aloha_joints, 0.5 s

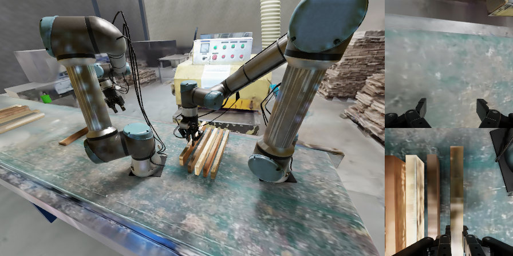R joints 146 -94 133 -129 -90 72, 100 81 79, 0 0 -100, 28 96 0, 18. L joints 119 -77 104 -102 -102 -132, 381 606 131, -10 -30 -95, -28 -90 32, 80. Camera -564 -2 571, 85 9 -51, 9 -100 -4
[2.078, -1.351, 1.808, -1.787, -1.786, -2.298, 0.91, 2.541, -1.642, 2.318, -2.249, -1.569, 1.258, 0.21]

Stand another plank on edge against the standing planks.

[2.286, -1.145, 1.645, -2.003, -1.611, -2.139, 0.92, 2.543, -1.566, 2.367, -2.368, -1.569, 1.263, 0.00]
